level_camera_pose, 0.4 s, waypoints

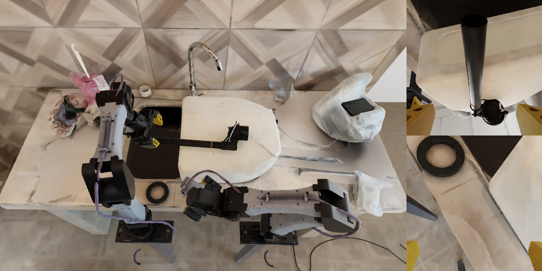R -27 853 288, -44 77 46, 53 -19 83, 93. L -168 744 483, 51 85 12, 10 -20 97, 70. Camera 979, 0 84 54, 100 0 0
R493713322456577546553481583093 L458686371551585512510480597070

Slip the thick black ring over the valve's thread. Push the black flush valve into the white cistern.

R483723322451574546559489580094 L460691372552585508511484598071
